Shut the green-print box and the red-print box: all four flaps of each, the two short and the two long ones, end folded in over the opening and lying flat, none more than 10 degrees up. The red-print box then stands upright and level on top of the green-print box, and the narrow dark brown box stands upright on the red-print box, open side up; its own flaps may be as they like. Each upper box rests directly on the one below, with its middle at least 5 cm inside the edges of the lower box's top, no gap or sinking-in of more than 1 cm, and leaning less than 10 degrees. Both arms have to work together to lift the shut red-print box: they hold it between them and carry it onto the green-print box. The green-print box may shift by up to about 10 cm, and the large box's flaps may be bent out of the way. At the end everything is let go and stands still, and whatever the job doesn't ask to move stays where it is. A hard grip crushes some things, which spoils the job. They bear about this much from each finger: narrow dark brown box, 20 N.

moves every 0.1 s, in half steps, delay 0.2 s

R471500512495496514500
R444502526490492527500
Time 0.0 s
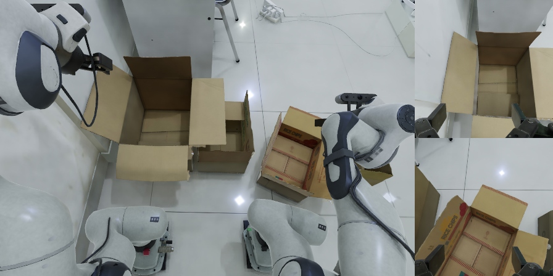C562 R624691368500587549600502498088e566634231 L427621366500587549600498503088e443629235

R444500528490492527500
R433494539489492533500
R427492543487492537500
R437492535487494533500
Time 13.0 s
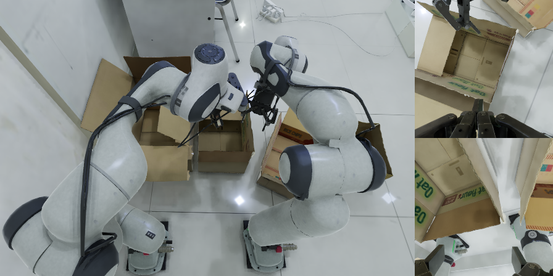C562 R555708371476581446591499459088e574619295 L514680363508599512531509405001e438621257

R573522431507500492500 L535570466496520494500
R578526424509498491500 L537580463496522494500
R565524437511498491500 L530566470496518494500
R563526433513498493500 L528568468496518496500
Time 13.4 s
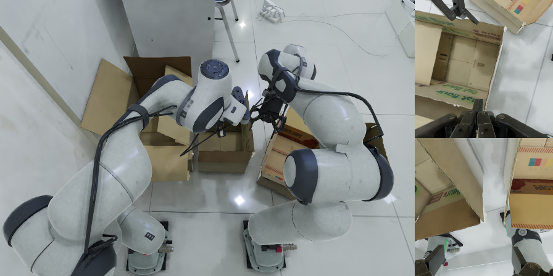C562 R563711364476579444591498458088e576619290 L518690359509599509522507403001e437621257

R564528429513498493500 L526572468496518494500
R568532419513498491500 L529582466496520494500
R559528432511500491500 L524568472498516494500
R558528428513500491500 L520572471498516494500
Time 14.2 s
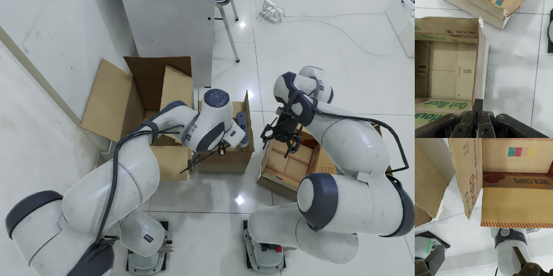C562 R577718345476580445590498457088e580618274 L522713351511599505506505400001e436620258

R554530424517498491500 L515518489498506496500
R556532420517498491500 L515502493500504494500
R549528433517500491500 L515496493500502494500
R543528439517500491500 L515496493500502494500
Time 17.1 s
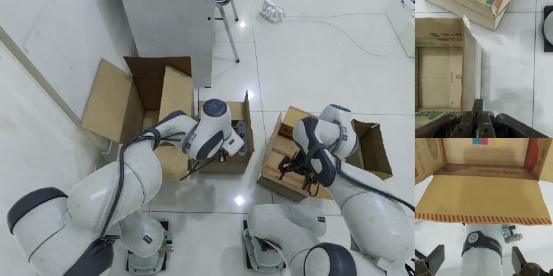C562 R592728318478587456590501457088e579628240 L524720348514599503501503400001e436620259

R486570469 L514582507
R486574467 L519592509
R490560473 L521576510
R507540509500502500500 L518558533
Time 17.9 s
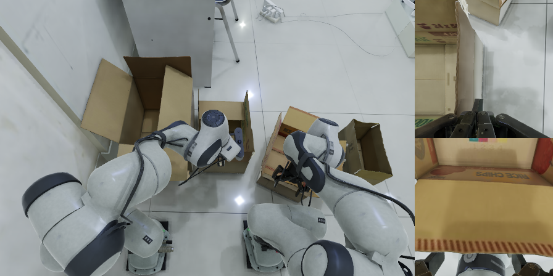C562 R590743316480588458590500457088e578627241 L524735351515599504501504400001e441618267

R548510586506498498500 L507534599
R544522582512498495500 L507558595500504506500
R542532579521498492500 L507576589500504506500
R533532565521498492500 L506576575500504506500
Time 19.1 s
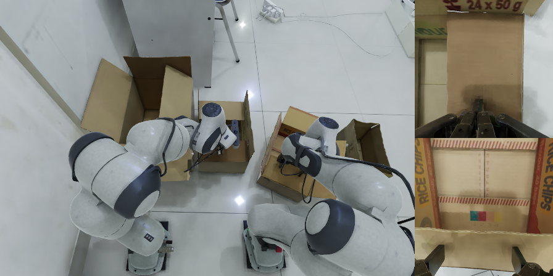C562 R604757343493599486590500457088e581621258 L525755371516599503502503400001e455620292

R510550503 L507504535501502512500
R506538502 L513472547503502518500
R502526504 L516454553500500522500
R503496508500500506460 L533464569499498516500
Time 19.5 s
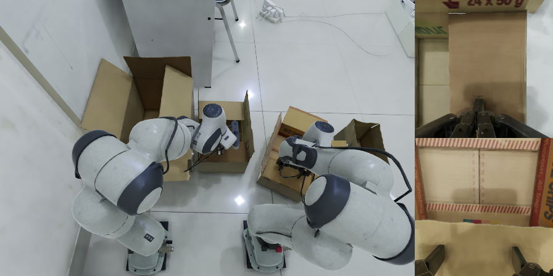C562 R606766343494599485590498457088e582619269 L525756372514599504500504400001e456621294

R503474514502498506460 L544484582497498508500
R505456518504496506460 L550510588498498502500
R499444512503494508460 L555530592496498498500
R497430512503494508460 L561540595496500496500
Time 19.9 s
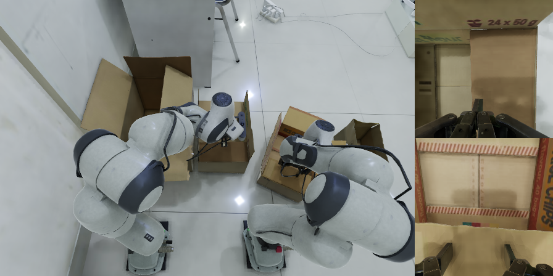C562 R608764345495599486591498458062e582619269 L530747379511599505500505400001e457621296

R497422514505494508460 L565540595496500494500
R497410516507492509467 L574546588497502490500
R497406518507492509483 L580554582495502486500
R497416514505492508493 L573552566495500486500
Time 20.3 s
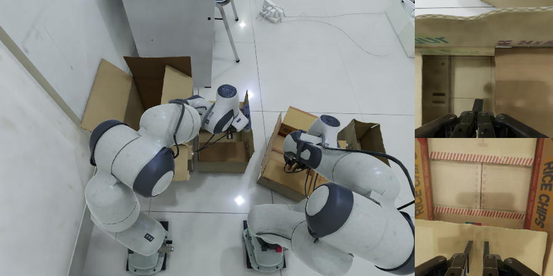C562 R609757348494599488592500461012e582620263 L537749390514599505501505400001e462625305

R497416514505492508500e506520440 L568566551493500485500
R497422512505492508500e508518448 L561572537493500487500
R495426512503492508500 L556574528493500487500
R491444509503494508500 L544560523495500492500
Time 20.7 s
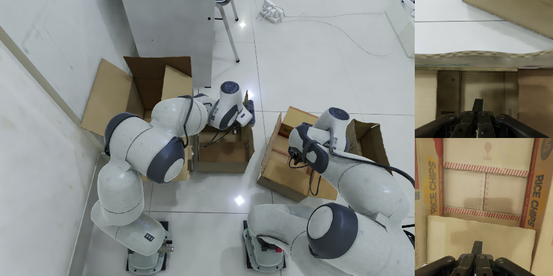C562 R610745350494599491593502464000e582622255 L546754398519598504500504400001e467631314

R489450507501494508500 L531542520494500494500
R490456505501496508500 L523526516496500496500
R488458505499496508500 L517516513496500496500
R488460505499496508500 L515514511
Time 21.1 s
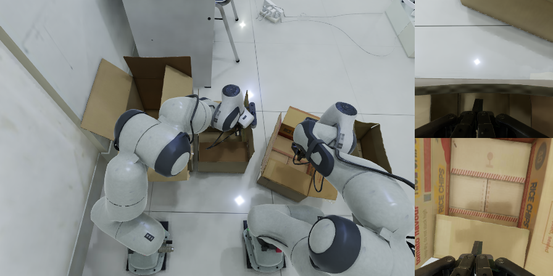C562 R611738352494600494594504467000e582624250 L550761399522597503500503400001e470635319

R488462505499494508500 L513514509
R486466505501494510500 L511516509
R486466505501496510500 L507516509
R484466505501496510500 L506512504
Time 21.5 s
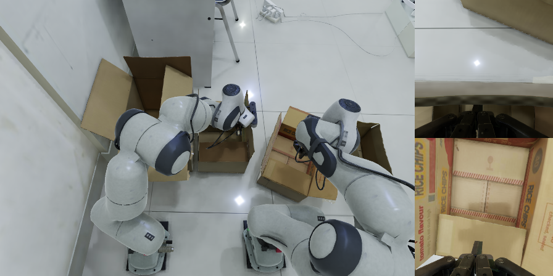C562 R611734353494600495595504468000e582624248 L551761400523597503500503400001e470636320

R482470505499496510500 L504506502
R480476502499496510500
R480480502499498510500 L500494496
R480484501497498510500 L496494496
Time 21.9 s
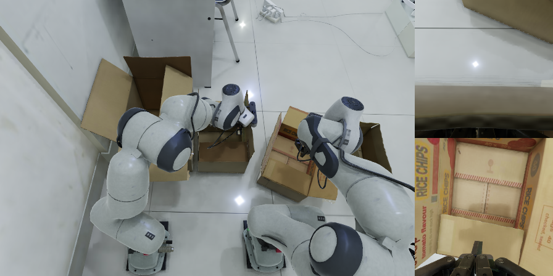C562 R612731353494600496595504469000e582625247 L552764401524597502501501400001e470637323

R480486501497498510500 L496494496
R480486501497498510500 L494494496
R484488503499498508500 L494494496
R490492501 L494494496
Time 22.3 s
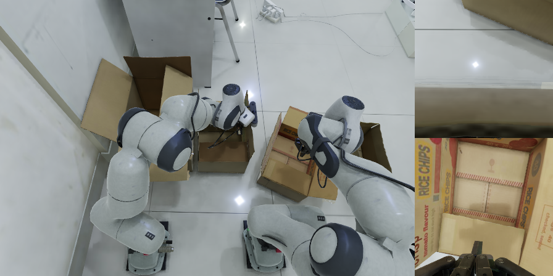C562 R611731353493600495595505469000e582625247 L553764401524597502500502400001e470638323

R496496500 L494494496
L494496496
L494498496
L494500494
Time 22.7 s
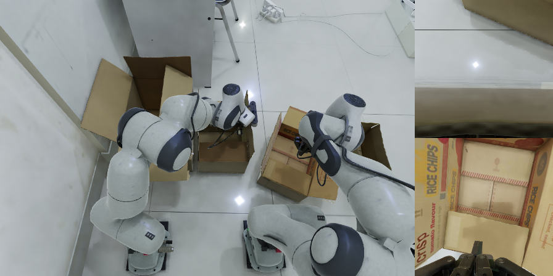C562 R609729354491599495595507470000e583625247 L553763401524597502500502400001e470637323

L494502494
L494502494
L496500496
hold
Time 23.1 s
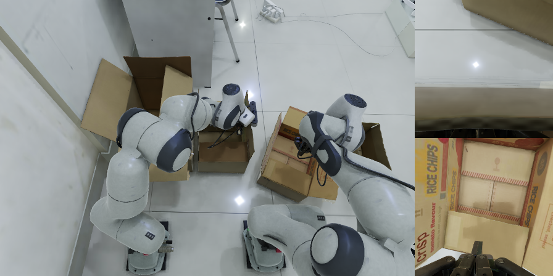C562 R610729354490599495595508470000e583625247 L552763401524597502500502400001e470637322

hold
hold
hold
hold
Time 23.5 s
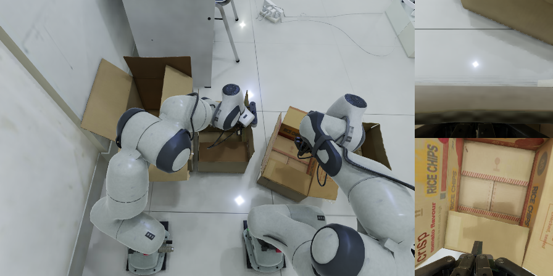C562 R610729354490599495595508470000e583625247 L552763401524597502500502400001e470637322

hold
L512502503500500496500
L524502504501500490500
L538502503501500488500
L550502506501500488500
L560504506503500488500
L565506511503502488500
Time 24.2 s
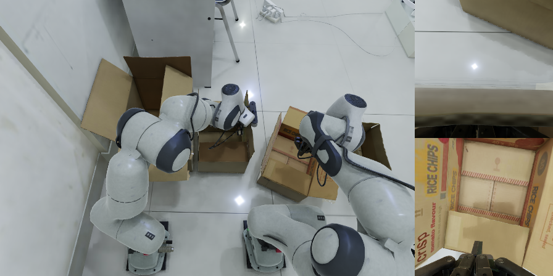C562 R610729354490599495595508470000e583625247 L553762400526596501501501400001e470637322

L571508515503500488500
L575512518503500490500
L573514519503500492500
L569514519501498492500
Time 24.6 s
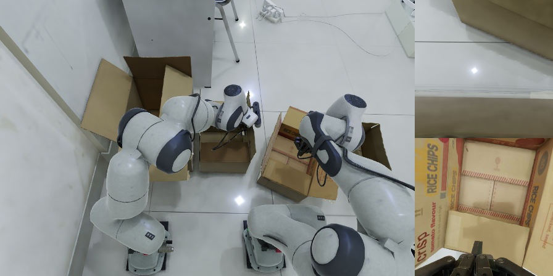C562 R609729353490599495595508470000e583625247 L559761399529596501500501400001e471637322

R498488522502494502500 L537490517502500500500
R497474544506486504500 L507464515504500506500
R495462562508480507500 L483444511505502514500
R492456578508478507500 L462426505505502518500
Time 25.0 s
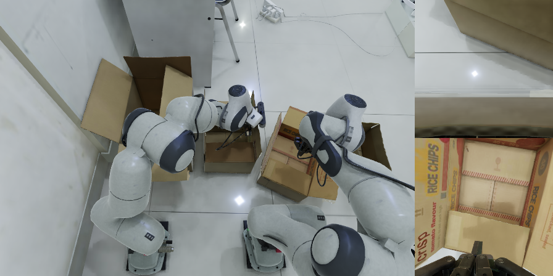C562 R609729354490599495595508472000e583625247 L564761399531595501499501400001e473638323

R492458584506478506500 L446416500506502521500
R494466584502478506500 L440416498507500519500
R492474586500480506500 L434422491507498519500
R489480587498482504500 L431428485507498519500
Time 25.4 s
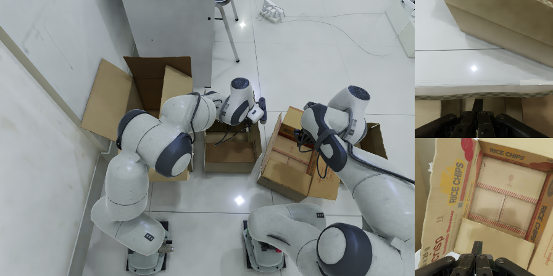C562 R606722363486599501598514483000e586625249 L560751398525597500497501400001e470634318

R489484587496484502500 L431434481507498517500
R485490591496486502500 L427436481509498517500
R485494593496488500500 L423438480509498517500
R485498593496490500500 L421438480509498517500
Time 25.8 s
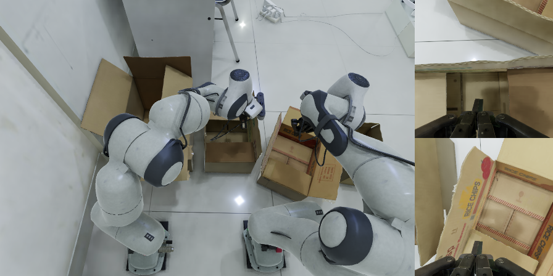C562 R603718374483599503598517492000e588622257 L552739395519598501496501400001e466628310

R483502595496494498500 L417442482509498519500
R481508597496496498500 L411444485508496521500
R479512597 L409448487508496521500
R475516596494498498500 L404452491508496523500
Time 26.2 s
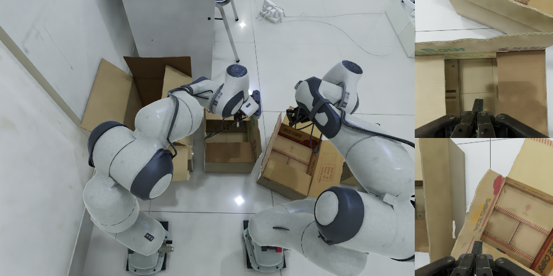C562 R599715384482598503598518496000e587620268 L543729391514599502496502400001e460623301

R471520596494498498500 L402454493510498525500
R469522594 L402456495510498525500
R465526594496498496500 L400464497510498523500
R463528592 L398470498510496521500
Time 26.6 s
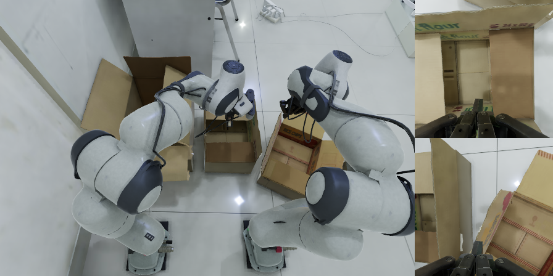C562 R593715395481598502598519496000e585619278 L530721387505600502496503400001e455620293

R461530587 L400478501511496519500
R473526570 L419484504509498515500
R475528562 L429494507509500511500
R478526556 L439502509507502509500
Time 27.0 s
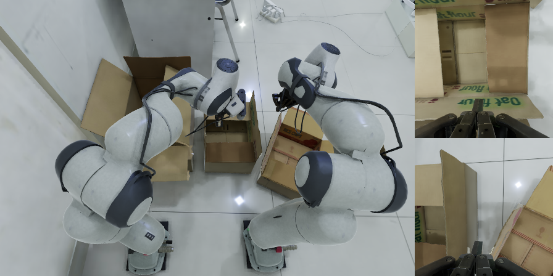C562 R587717404481598502598519497000e581619288 L518716384497600504497503400001e451619287

R478526553 L441506512507502509500
R480526549 L447506514508502507500
R483526545 L455504517510504507500
R485524541 L460502519510504505500
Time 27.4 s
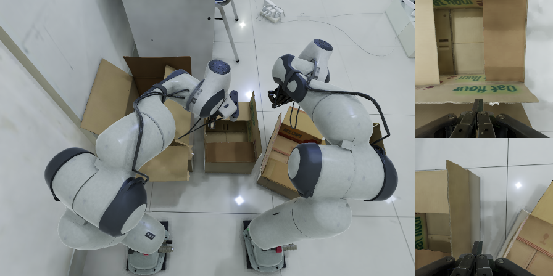C562 R584718409481598501598519497000e579619293 L511717382496600503498503400001e448618282

R485524539 L466500522510504505500
R485524537 L468500522512504505500
R485524537 L470500524512504505500
R485524535 L472500524512504505500
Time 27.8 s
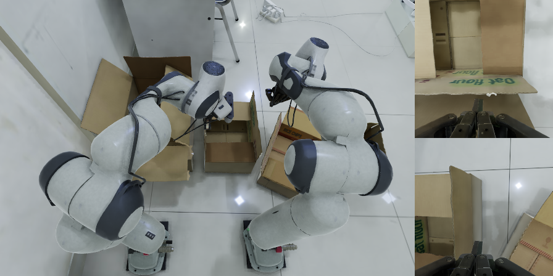C562 R582719412482598501598518497000e577620296 L506718381495600502498502400001e447618280

R490524531 L476500524510504505500
R492524529 L480498527510504505500
R494522526 L484496527510504505500
R494522526 L488496527512504505500
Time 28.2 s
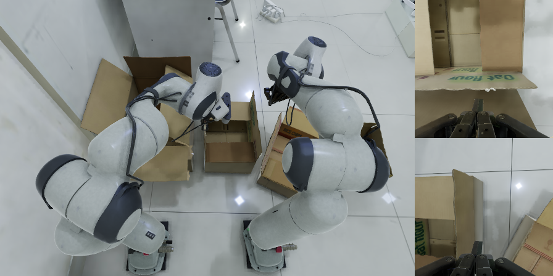C562 R581719413482598501598518497000e576620298 L504718381495600502498502400001e446618279

R494522524 L488496527512504505500
R494522524 L490498521510504505500
R496522522 L495498514506502502500
R499518516 L498498506
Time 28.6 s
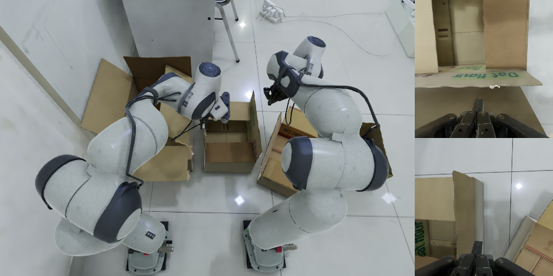C562 R581720414482598501598518497000e576620299 L503718383494600505497505400001e446618279

R501510508
R504502502
R504494498
R504492494
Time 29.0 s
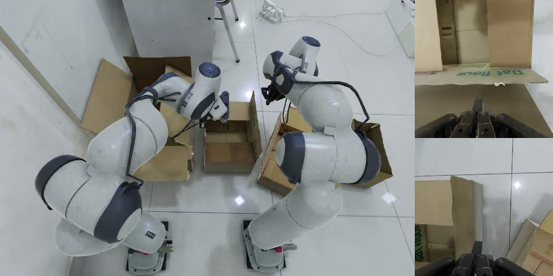C562 R580723417483599500599517497000e574621303 L502718384493600507496507400001e446618279

R501492492
R499494492
R495494492
R495496492
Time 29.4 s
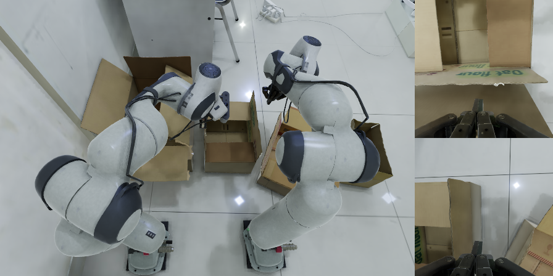C562 R581723418484599500599516496000e574621303 L502717384493599507496507400001e446618279

R495496490
R497498490
R499500490
R499502490
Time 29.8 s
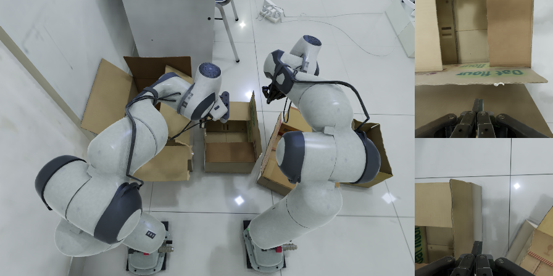C562 R581722418483599501599517497000e574621303 L502718384493599507496507400001e446618279

R500504494
R500502496
hold
hold
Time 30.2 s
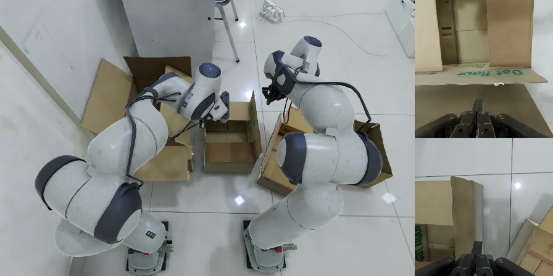C562 R580722417483598501598517497000e575621302 L502718384493599507496507400001e446618279

hold
R490500505500496500500 L498530498500498500500
R479500508500494500500 L494560498
R477500508 L492560497500496500500
R475528508 L490576499498494502500
R475556508 L490586503498492502500
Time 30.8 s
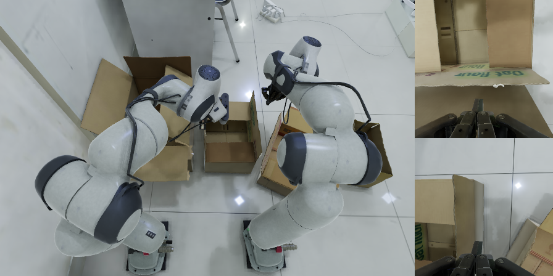C562 R579722416482598500598518499000e574621302 L502721384494599508496508400001e446618279

R481558509 L495570508500492502500
R483574513 L529556508498494498500
R483580517 L564538509
R485576519 L578524508498496496500
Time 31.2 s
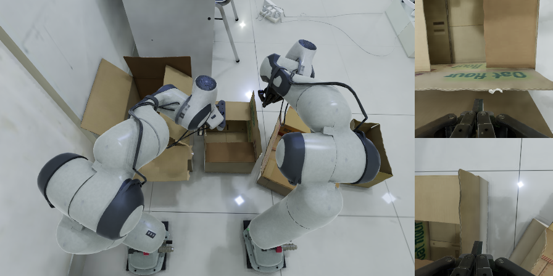C562 R576726415481598499598519500000e574621303 L500731383494600507498507400001e447618281

R462558519502500500500 L594528507499496492500
R440540520502500502500 L604536510497496490500
R434522521504500504500 L596540509497496490500
R424520520504500506500 L592558507495496488500
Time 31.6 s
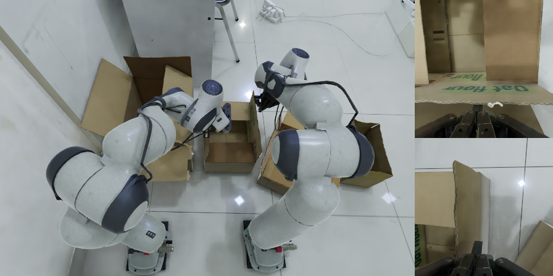C562 R572735415481598498598519500000e572622306 L507734383496599509498509400001e450618284

R420524520503502508500 L586574506493496485500
R433528517503504508500 L576574506493494487500
R439550517503504510500 L552586504493494491500
R443572518501504510500 L534594503492494493500
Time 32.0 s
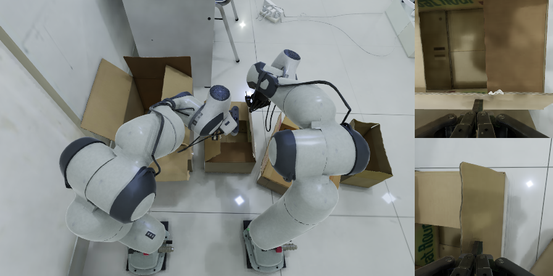C562 R561736415475597498597525501000e570623307 L517740383500599510497510401001e453620290

R459570517501504508500 L524580502492494495500
R481588517 L518572501494494496500
R497598518 L514562501496494498500
R505592516 L510550501496494498500
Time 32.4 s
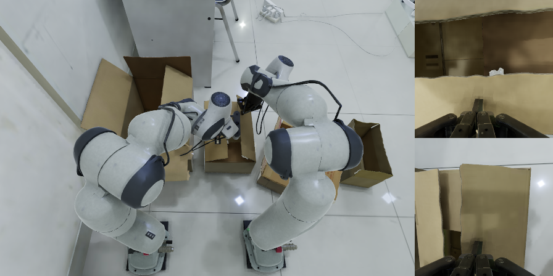C562 R552743415469595499595531500000e568624310 L521751384503600509497509400001e457622297

R507584517 L508544501496494500500
R507562517 L502502500498494500500
R507546517 L498474498498494500500
R507534517 L496444494498494500500
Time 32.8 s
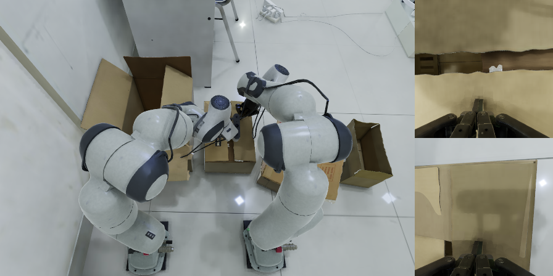C562 R551754415468595498595532500000e565626315 L522756384504600508497508400001e458623300

R506488525 L488406493498494500500
R506444533 L481376493496494500500
R511404545503502492500 L474362494496494496500
R519372548499502488500 L470362496497496492500
